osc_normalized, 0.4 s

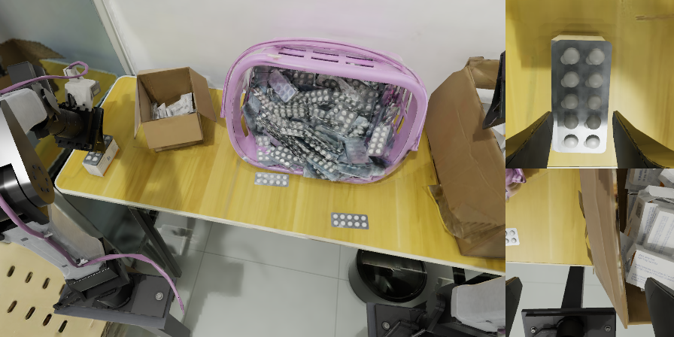R 276 -359 313, 47 -2 -88, -3 -100 1, 87. L 310 460 76, 52 -5 -85, -7 -100 2, 42. Camera -121 17 716, 54 7 -84, 12 -99 0

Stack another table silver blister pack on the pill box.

[0.000, 0.000, 0.000, 0.000, 0.000, 0.000, -1.00, 0.027, -0.017, 0.111, 0.018, -0.032, -0.008, -0.29]
